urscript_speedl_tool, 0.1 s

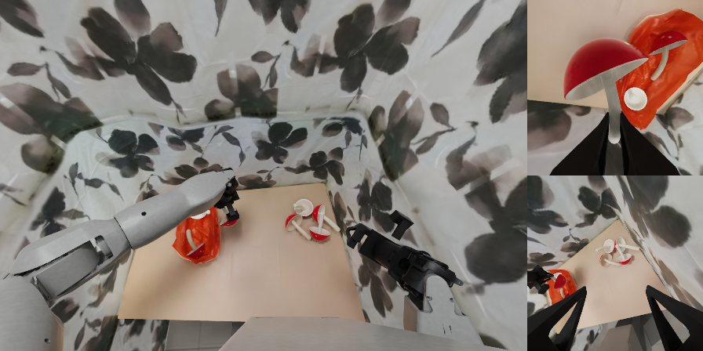R 283 586 156, -8 82 57, 85 36 -39, 89. L -176 786 351, -25 97 0, -87 -22 -45, 15. Base. Head 0 58. Camera 978, 0 84 54, 100 0 0

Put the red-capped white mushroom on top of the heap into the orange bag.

speedl(in_tool([0.000, 0.000, 0.000, 0.00, 0.00, 0.00]), a=5) # right
rq_move(3) # right
speedl(in_tool([-0.041, 0.090, 0.025, -0.08, 0.00, -0.14]), a=5) # left
rq_move(255) # left
set_base([0.000, 0.000, 0.00])
set_head([0.00, 0.00])
